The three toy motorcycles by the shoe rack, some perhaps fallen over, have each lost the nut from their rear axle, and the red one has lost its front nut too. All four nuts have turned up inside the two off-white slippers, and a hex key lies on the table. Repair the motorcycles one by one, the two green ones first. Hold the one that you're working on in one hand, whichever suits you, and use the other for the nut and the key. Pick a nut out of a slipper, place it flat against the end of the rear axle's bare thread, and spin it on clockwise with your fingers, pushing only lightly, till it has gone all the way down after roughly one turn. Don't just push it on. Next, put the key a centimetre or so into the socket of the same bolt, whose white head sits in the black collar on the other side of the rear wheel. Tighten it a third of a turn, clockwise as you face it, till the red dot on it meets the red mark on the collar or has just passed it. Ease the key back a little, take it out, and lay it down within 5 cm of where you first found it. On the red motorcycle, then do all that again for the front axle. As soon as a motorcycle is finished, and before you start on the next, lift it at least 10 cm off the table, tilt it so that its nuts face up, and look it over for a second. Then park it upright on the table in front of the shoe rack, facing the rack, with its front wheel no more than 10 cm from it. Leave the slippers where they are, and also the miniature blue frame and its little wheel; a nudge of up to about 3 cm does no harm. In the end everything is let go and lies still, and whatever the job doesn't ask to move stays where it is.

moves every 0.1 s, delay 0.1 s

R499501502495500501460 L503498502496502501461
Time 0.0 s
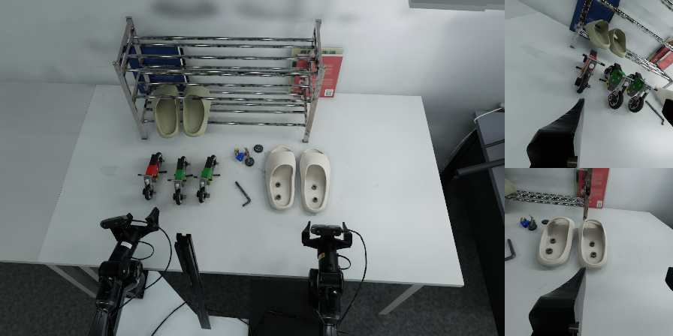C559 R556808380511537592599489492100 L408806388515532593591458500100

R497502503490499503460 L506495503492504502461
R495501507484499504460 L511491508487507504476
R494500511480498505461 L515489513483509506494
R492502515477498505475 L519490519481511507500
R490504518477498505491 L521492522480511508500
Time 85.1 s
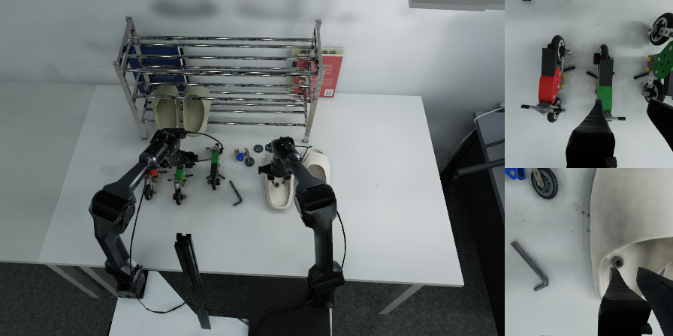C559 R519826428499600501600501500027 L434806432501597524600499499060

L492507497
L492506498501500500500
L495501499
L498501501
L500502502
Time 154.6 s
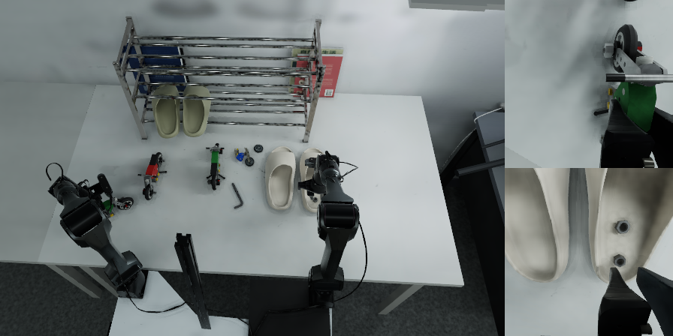C559 R552826412500600501600500497027 L369826398521597512554499416023

L498485500
L498485499
L498485499
L497488499
L497490499
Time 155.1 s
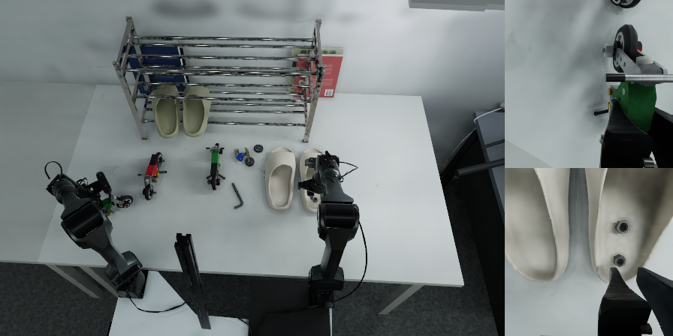C559 R552826412500600501600500497027 L369823398521597512554499416023

L497493499
L498493499
L498493499
L497494499
L498495499
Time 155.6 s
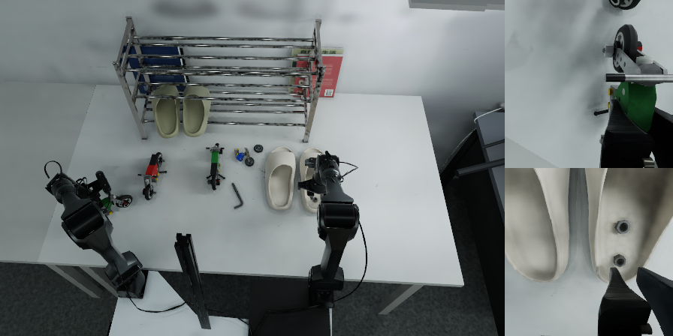C559 R552826412500600501600500497027 L369822398521597512554499416023

L499497500
hold
hold
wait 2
L500493501
L500485502501499501490
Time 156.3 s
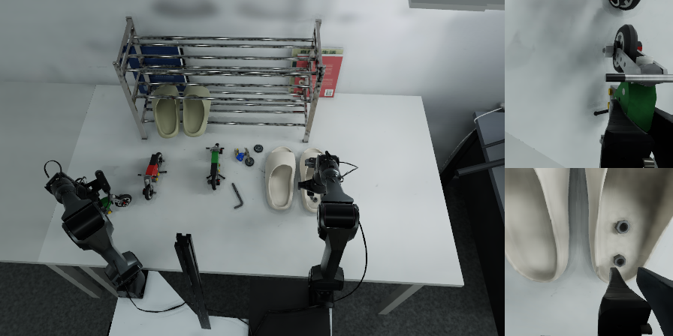C559 R552826412500600501600500497027 L369820398520597513554500416023

L510475505502494503490
L521469507503489505490
L531471507503485503490
L536475506503484500490
L538479504502483499490
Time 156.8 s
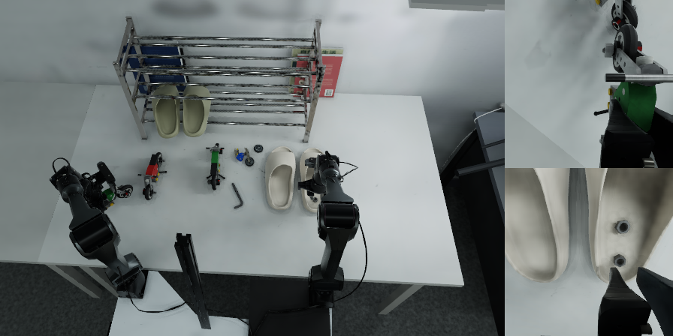C559 R552826412500600501600500497027 L375809401513597519564506423023

L540484504501484496490
L541486504501484494490
L542487505502484493490
L530492504501489495490
L529494508500490494490
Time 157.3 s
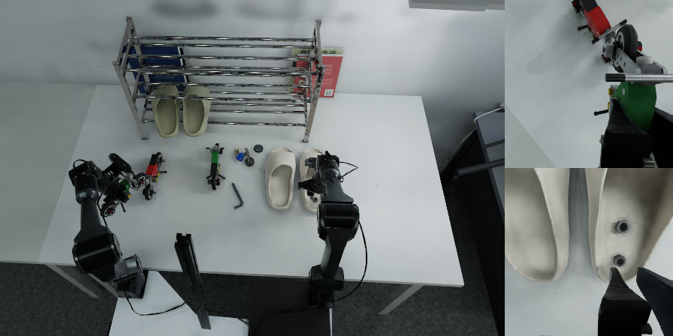C559 R552826412500600501600500497027 L391801403513596525579505439023

L533494513499490492490
L538492518499488491490
L530493516499490492490
L529499521497489493490
L531504526496488494490
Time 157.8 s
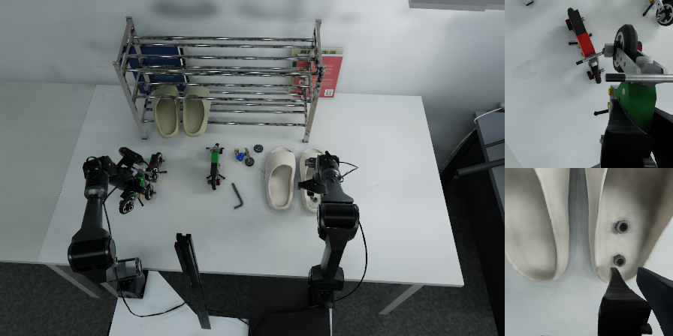C559 R552826412500600501600500497027 L404798407518595525587496450023

L535506531495486494490
L524505526497489497490
L520509528498488500490
L521514532498486502490
L522516534497485503490
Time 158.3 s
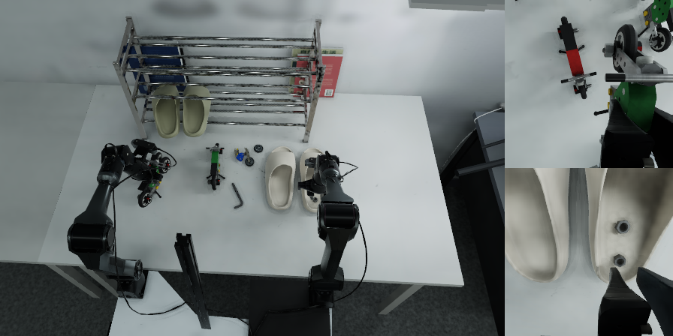C559 R552826412500600501600500497027 L415800416519596520593489465023

L522519536499484504490
L522522537501485505490
L522524538502485505490
L516517528503490503490
L514519528504491503490
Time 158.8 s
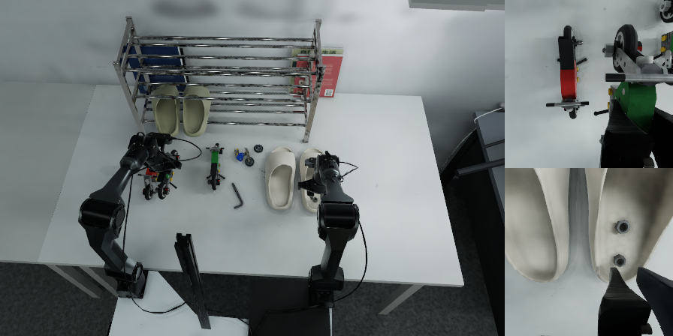C559 R552826412500600501600500497027 L423808428508598519599495486023

L516522530504492503490
L518526534505491504490
L514520527505494503490
L510519524504497501490
L507518523504499500490
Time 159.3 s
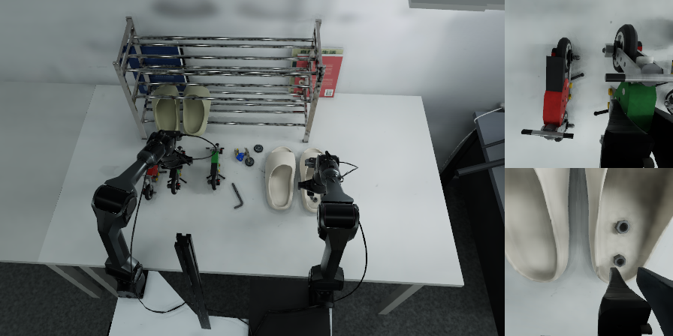C559 R552826412500600501600500497027 L428816437501598522600500497023

L507519522503500500490
L505514517503500500490
L504512515503500500490
L503510515503500500490
L502510515503501500490
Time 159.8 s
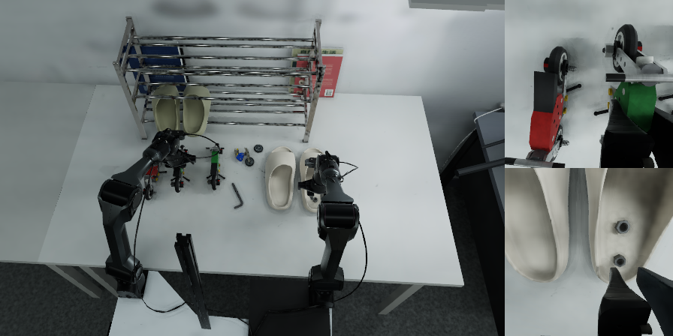C559 R552826412500600501600500497027 L429822441500598522600500499023

L502510514503501500490
L501507512503501500490
L502507512503501500490
L502507512503501500490
L502509513503501499490
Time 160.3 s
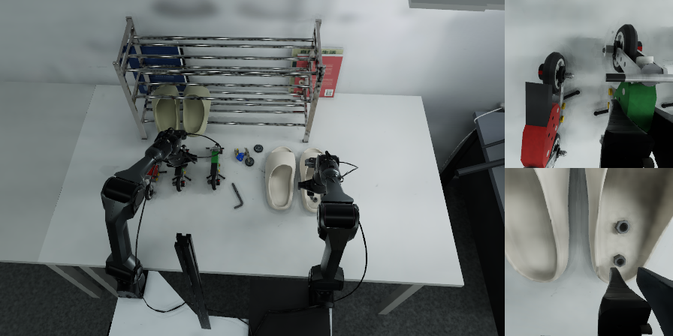C559 R552826412500600501600500497027 L430825444500597522600501499023

L501507511
L501505510
L501503508
L502503507
L502503507
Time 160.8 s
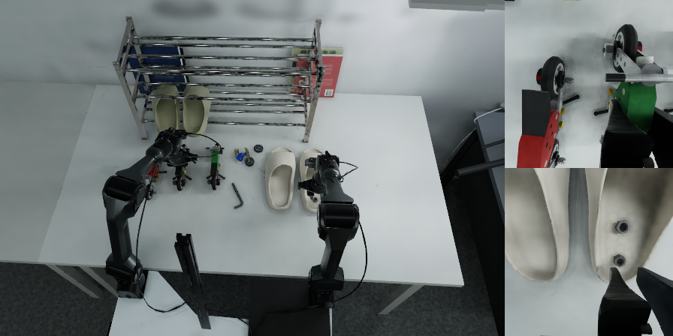C559 R552826412500600501600500497027 L430826445500597523600500499023

L502503507
L502502505
L501502503
L500502502
L500502501
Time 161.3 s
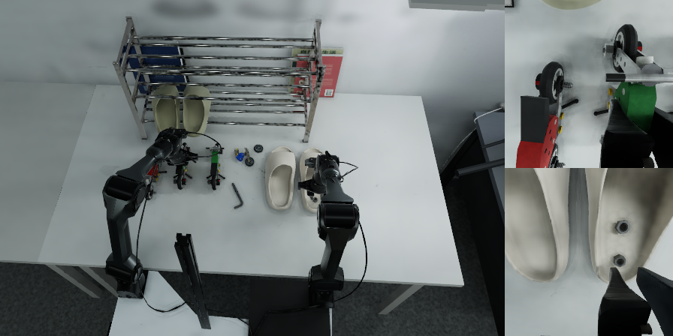C559 R552826412500600501600500497027 L430826447500597525600500498023

L500502501
L500502500
L500502500
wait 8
L500501500500500500521
L500501500500500500521
L500501499499500501516
L498498496
L498497495
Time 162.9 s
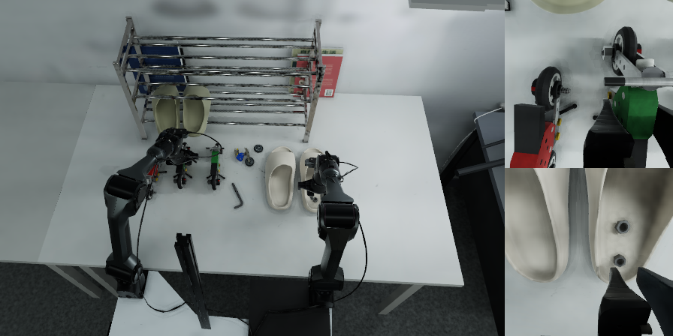C559 R552826412500600501600500497027 L431828448501596526600499498042

L498497496
L499497497
L500488497
L501480496
L501468493
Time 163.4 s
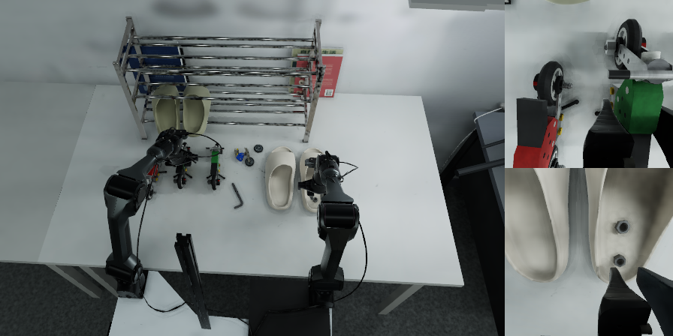C559 R552826412500600501600500497027 L430827446500597523600501498042

L501459492
L495460490502501500518
L489465490503502501518
L479472488503504502509
L470477486503506503500
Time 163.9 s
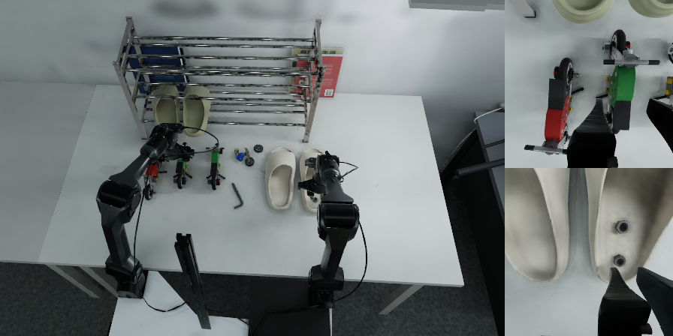C559 R552826412500600501600500497027 L428813443500597526600501497060

L464481484502506504500
L461486484500505500500
L463491486498504497500
L468494488497504495500
L479496490498503495500
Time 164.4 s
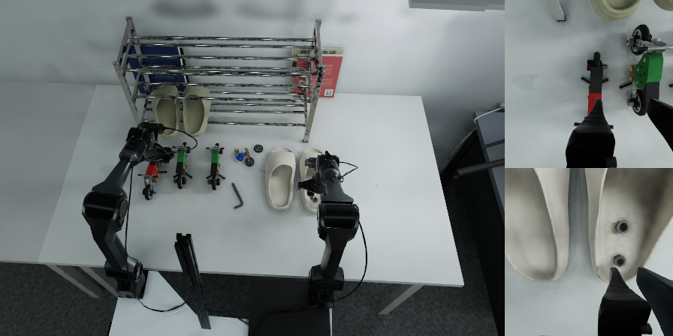C559 R552826412500600501600500497027 L412806438500596527600503491060

L485502492499503497500
L488507494
L490508496500502500500
L492506499
L496502501
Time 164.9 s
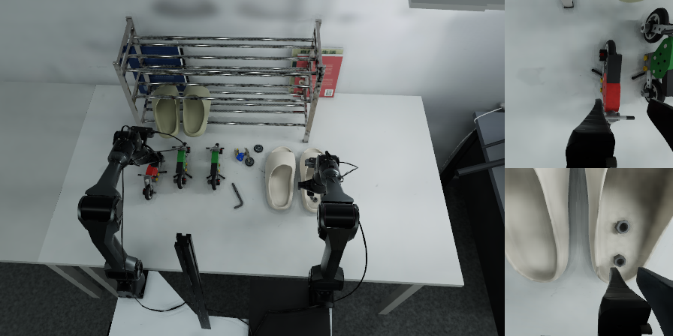C559 R552826412500600501600500497027 L405808435502597523599500489060

L499503503
L502504504
L502506504
L502508504
L503509504
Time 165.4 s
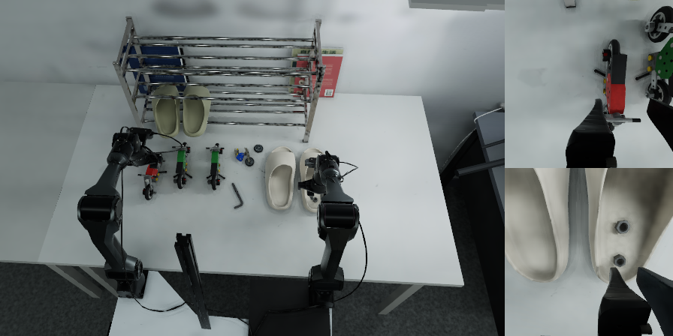C559 R552826412500600501600500497027 L404810435502597524599501488060

L503507504
L502506503
L502505502
L503504502
L503504502
L502504502
L502504501
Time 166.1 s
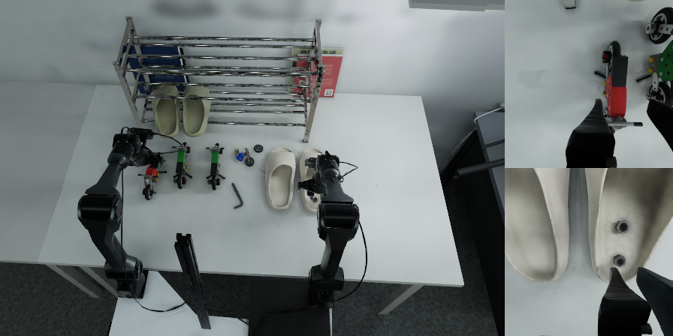C559 R552826412500600501600500497027 L404811436502597525599501488060

L501503500
L501501500
hold
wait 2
R499504500500499500500 L499505501
R498507500500497500500 L499510502499500500500
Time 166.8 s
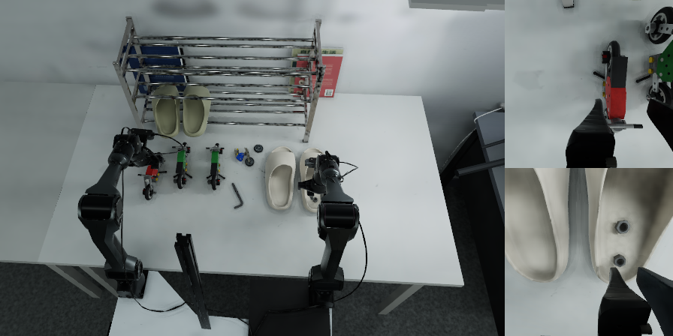C559 R552826412500600501600500497027 L405812436503597525599500488060

R498513500500497500500 L500517504
R498516500500497500500 L500521505
R497517501 L501522505
R497516501 L501521506
R498515502 L501520506
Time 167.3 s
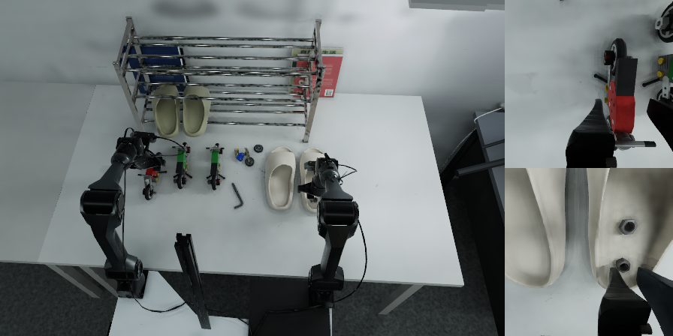C559 R552831412500600500600500499027 L405820437503597524599500488060

R498514501 L501519505
R498511501 L501515504
R497509501 L501512503
R497509501 L501506502
R498508500 L501502501
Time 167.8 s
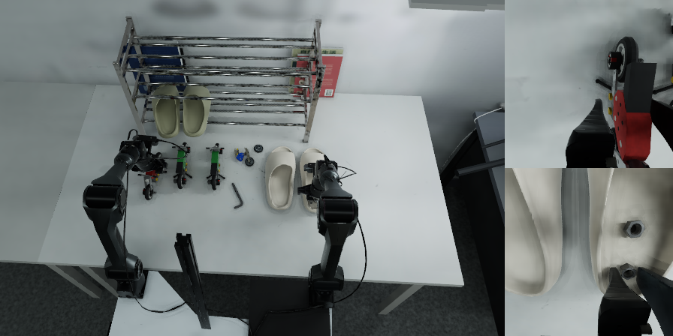C559 R553834412500600500600500499027 L405826439503597524599500489060

R498508501500499500473 L501500500500501500460
R498508501500499500473 L501500500500501500460
R495508500500499501485 L501500500500501500460
R495508500500499501485 L501500500500500500474
R495508500499499501485 L500500500500500500479
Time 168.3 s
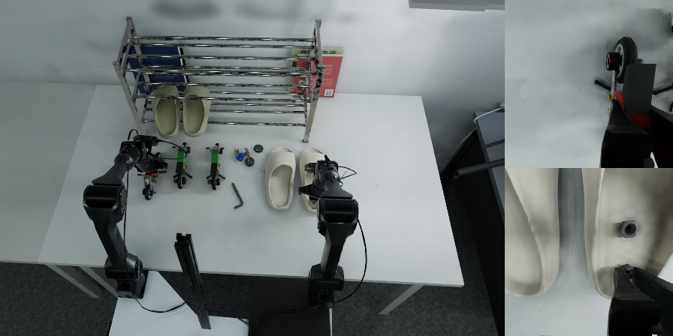C559 R553834412501600501600499499016 L405827439503597524599500488023

R495508500 L500500500500500500479
R495508500 L500500500500500500479
R495498499 L500492500
R495487499 L500485500
R495478499 L500478499
R496469500 L500472500
R496474501 L499475502
R496484501 L499481502
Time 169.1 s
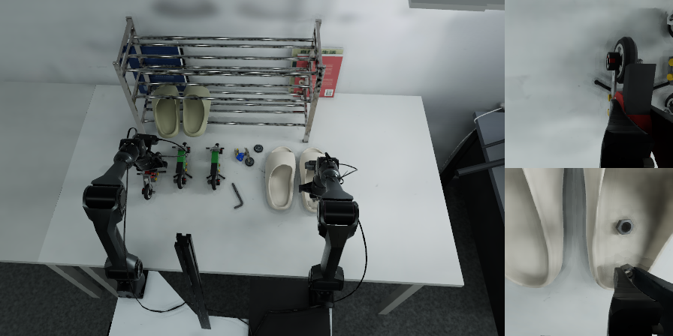C559 R553829412501600500600499500016 L405824438503597522599499488023

R497492500 L499486502
R497493501 L499488502
R497494501 L499488502
R497494501 L499488502
R497495501 L499490502
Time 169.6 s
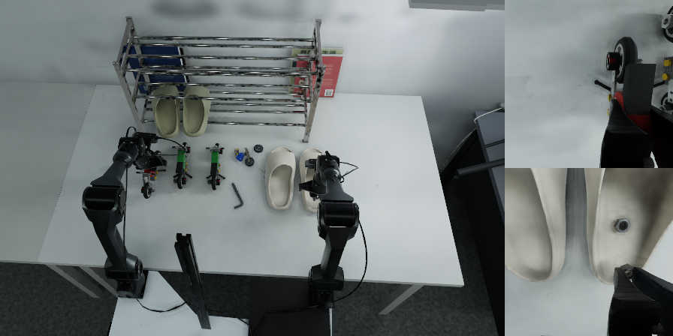C559 R553827412501600499600499500016 L405822439503597523599499488023

R497496501 L499494502
R498498501 L499497501
hold
hold
hold
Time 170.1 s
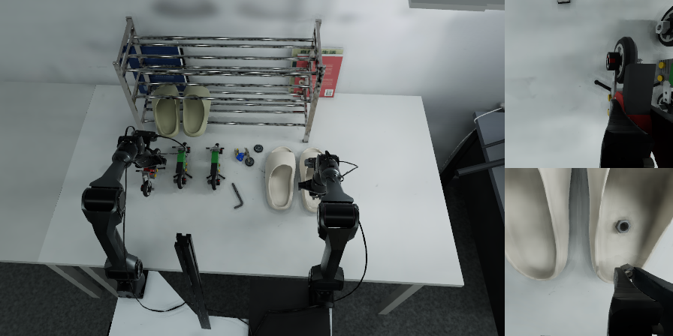C559 R552826412500600500600500500016 L405820439503597524599499488023

hold
R499493501501499500490 L500489499
R498486501 L500478499500500499490
R493480507504491499490 L507467496504503493490
R488477512507484498490 L514461493508506486490
R485477515509479497490 L521463494512509482490
R485477516510477496490 L525468496513509481490
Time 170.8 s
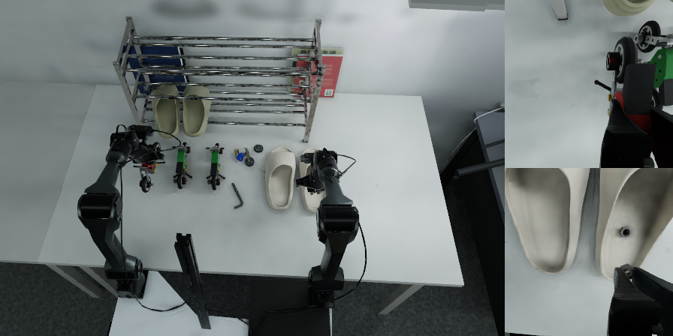C559 R549819415500600506599499511016 L407808438512595530598492484023

R485478516510478496490 L530472500513509481490
R485479516511478495490 L531471506514508482490
R491485512508484496490 L523479507512505487490
R492487511507486496490 L524479509510505488490
R492486512508487496490 L528478510508505488490
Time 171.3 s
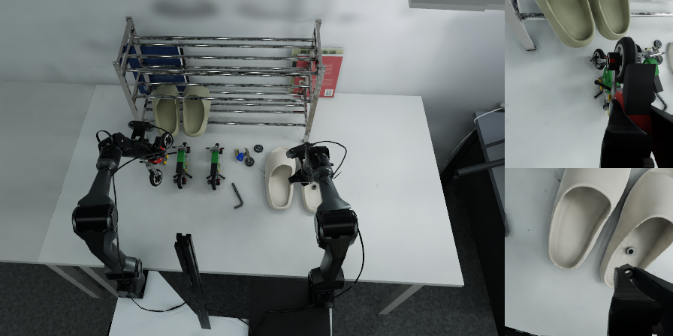C559 R542811420500599517592494537016 L418796438537583542592474471023

R490484513509485496490 L533474511508507487490
R494488511507490497490 L524480509507505490490
R494488512507490497490 L529481507505506490490
R493486512508489497490 L534482506504508489490
R490484513509486496490 L540477508505509487490
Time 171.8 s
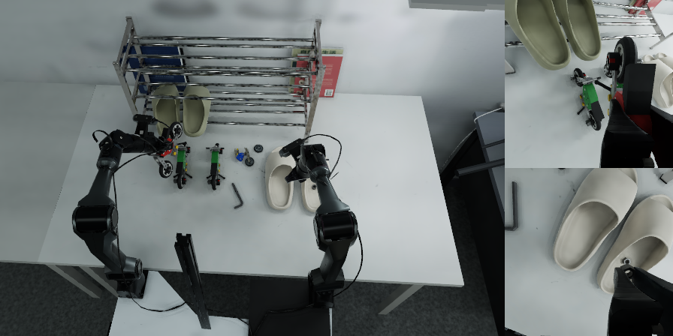C559 R539807422499597524585488551016 L428787442550572547586465462023

R493486512508489497490 L532484506503508490490
R492486512509489497490 L533486506503508489490
R490484513510488496490 L536484506504509488490
R488481514510486496490 L540482507505510486490
R486478515511484495490 L542479507507510485490
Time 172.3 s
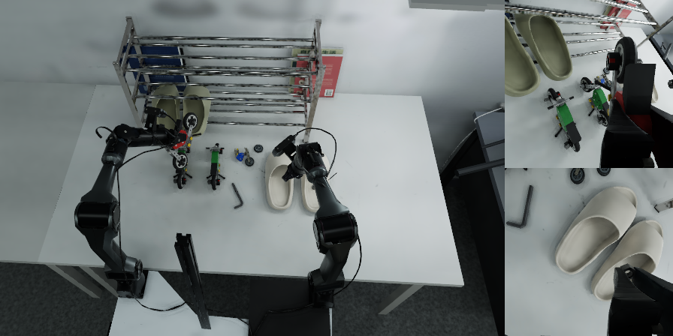C559 R534801425497595532575481564016 L441778445565561546575457450023

R486477515512484495490 L542478507508509484490
R487479513511486496490 L537481507507508485490
R485477514512484495490 L534481508507506486490
R482473516513481494490 L531481510508505485490
R479469517514479494490 L522487508505502489490
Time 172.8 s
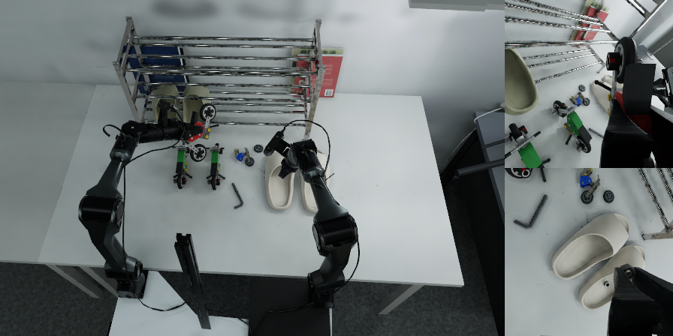C559 R527793429493590542558469576016 L456770446580543542560450437023

R478467518515479494490 L512494507503500494490
R476467519515479494490 L505499506501499497490
R475467519515479494490 L503501505
R473469519515478494490 L503501505
R471473520514478495490 L503502505
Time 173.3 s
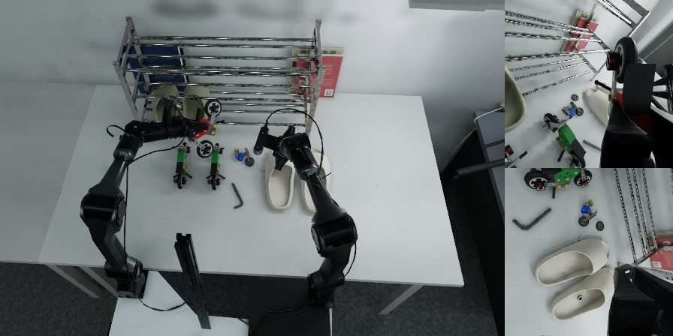C559 R518780435485582555530451582016 L459767447583536543556449434023

R470476520513479495490 L502501504
R469477520513479495490 L501501502
R468477519514479494490
R467477519514479494490
R466477517514480495490
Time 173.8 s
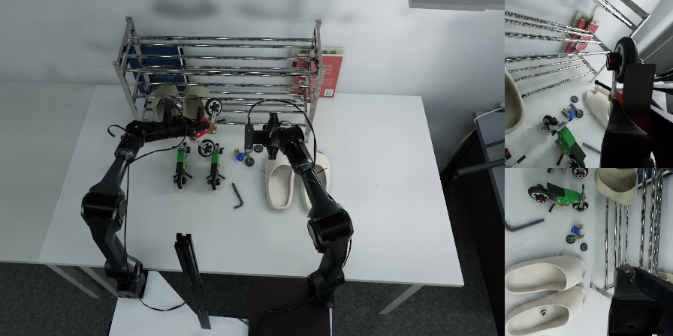C559 R506769441473574562500436576016 L460767449583535543555449434023

R466478516514480495490
R466478514515480495490
R465478513516480495490
R465479512516481495490
R464479512516481495490
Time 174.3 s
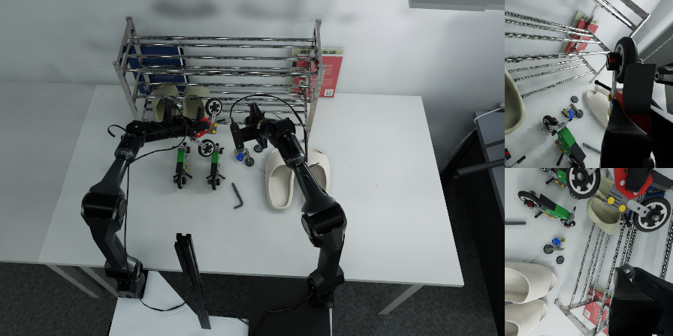C559 R492759445458564565474423559016 L460767449583535543555449434023

R466481511516483495490
R469483510515485496490
R475487509512488497490
R479494511508492499490
R483499513506495500490
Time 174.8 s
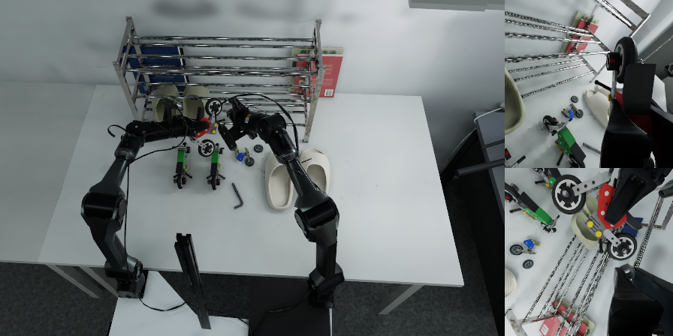C559 R480752447447555564457417535016 L460767449583535543555449434023

R486503513504498500490
R489503512503499501490
R491503512
R493503512
R493504512
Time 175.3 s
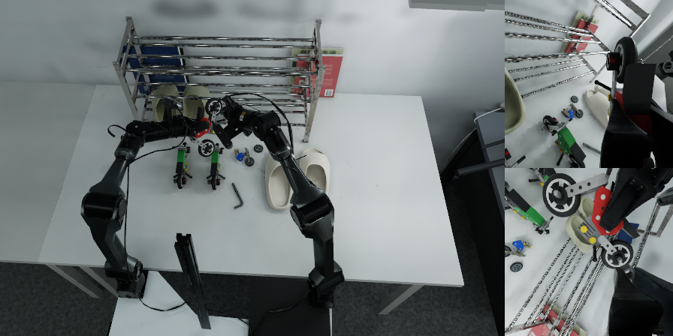C559 R475753449444553564455416531016 L460767449583535543555449434023

R493505512
R494504511
R495503509
R497501507
R498500506
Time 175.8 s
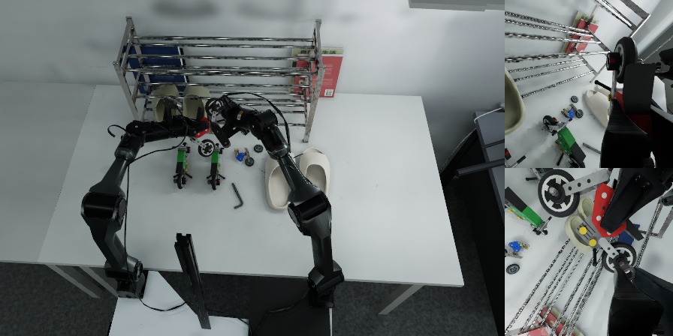C559 R473755451444553564455416530016 L460767449583535543555449434023

R499500507
R499500507
R499500505
R500501503
hold
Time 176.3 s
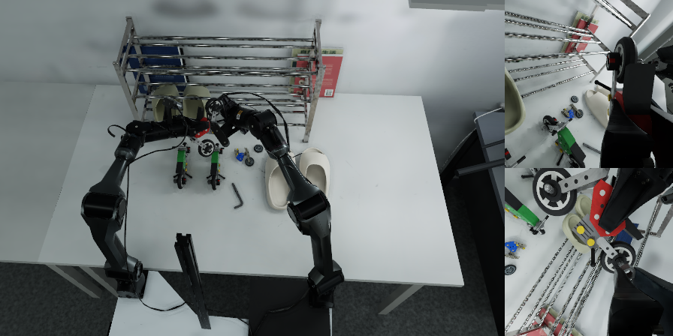C559 R473754453444552565456415529016 L460767449583535543555449434023

hold
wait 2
R500503502
R500505505
R500505504
R497504504
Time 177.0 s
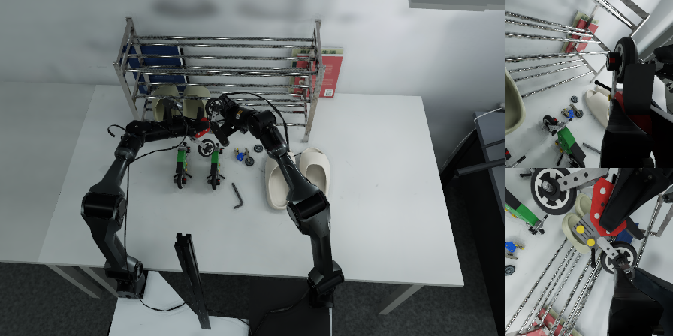C559 R472755453444552565456415530016 L460767449583535543555449434023

R495501504
R496500503
R498499502
R499498500
R499497500
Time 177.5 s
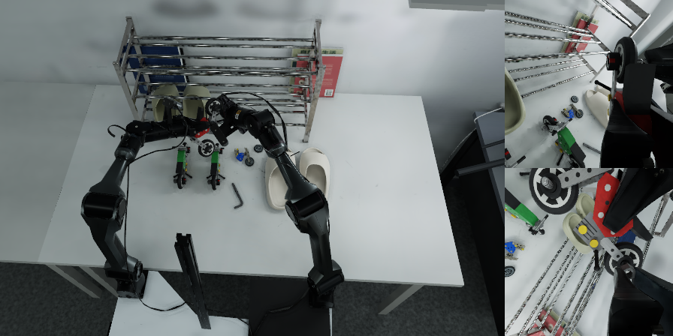C559 R472757455444552565456416530016 L460767449583535543555449434023

R499497500
R499497500
R499498500
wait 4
R499502502
R497503503
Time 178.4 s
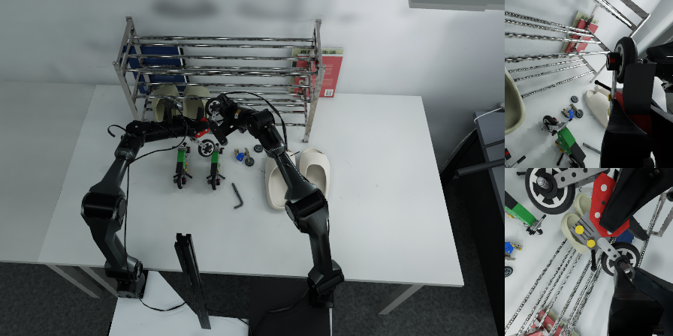C559 R471756455444552565456415530016 L460767449583535543555449434023

R497503503
R498502501
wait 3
R498502501
R496503503
R496504503
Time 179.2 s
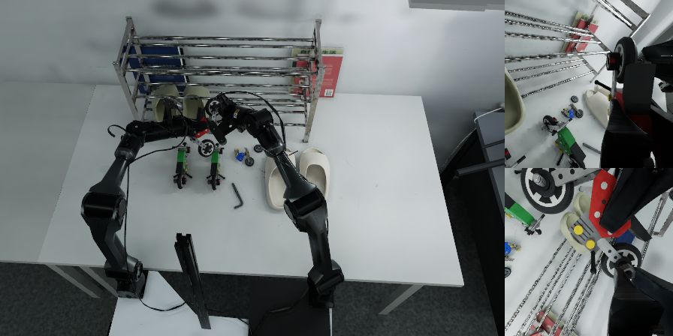C559 R470757456444551565456415529016 L460768449583535543555449434023

R497503502487510514490
R498502500475521530490
R498502499466529541490
R498502499462532546490
R499501499461533547490 L501499499
